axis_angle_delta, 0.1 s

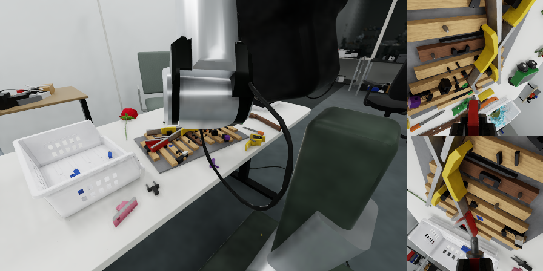R 241 -3 145, 43 48 -76, -87 -2 -50, 10. L 229 35 166, 42 -52 -74, 87 0 49, 16. Camera -295 509 447, 62 -62 -48, -70 -71 0

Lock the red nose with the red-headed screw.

right position: 0.0 0.0 0.0; rotation: -0.93 0.08 0.35 0.1; gripper: 0.0
left position: 0.1 -0.2 -0.2; rotation: 0.40 0.52 -0.75 0.2; gripper: 1.6
